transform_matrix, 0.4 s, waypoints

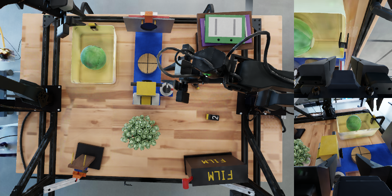R 83 -59 191, 7 80 -60, 99 -12 -4, 34. L 311 266 120, 0 -62 -78, 100 1 -1, 27. Camera -14 -5 737, 3 2 -100, 2 -100 -2
right matrix: 0.107 0.992 0.071 0.083 0.592 -0.121 0.797 -0.059 0.799 -0.043 -0.600 0.191; gripper: 0.034
left matrix: -0.018 1.000 -0.001 0.311 0.784 0.013 -0.621 0.266 -0.621 -0.012 -0.784 0.120; gripper: 0.027

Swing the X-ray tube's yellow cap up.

right matrix: 0.033 0.999 0.021 0.057 0.629 -0.037 0.777 -0.069 0.777 -0.012 -0.629 0.178; gripper: 0.028
left matrix: -0.019 1.000 0.000 0.311 0.784 0.014 -0.620 0.266 -0.620 -0.012 -0.784 0.119; gripper: 0.028
